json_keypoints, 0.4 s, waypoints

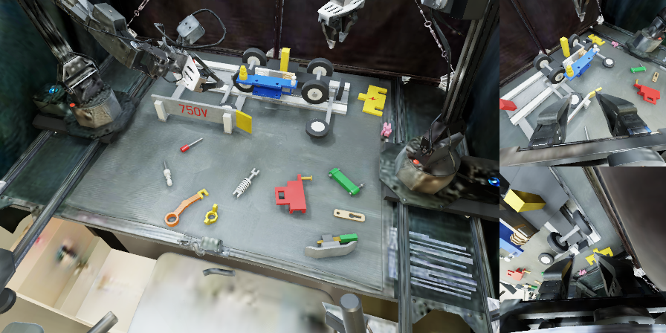R 312 -194 180, -1 -1 -100, 80 -59 0, 38. L 54 92 192, 57 -60 -56, -70 -71 4, 46. Camera -563 -161 708, 57 15 -81, 25 -97 -1
{"right": {"points": [313.6, -192.4, 299.6, 288.6, -176.6, 179.8, 335.3, -211.1, 179.6]}, "left": {"points": [-14.9, 163.5, 259.4, 30.6, 68.4, 193.5, 76.7, 115.0, 190.7]}}

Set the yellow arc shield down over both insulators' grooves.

{"right": {"points": [311.2, -288.4, 221.5, 281.7, -279.5, 101.9, 337.7, -295.2, 101.1]}, "left": {"points": [-19.5, 167.0, 249.3, 26.4, 73.7, 181.3, 72.5, 118.9, 181.0]}}
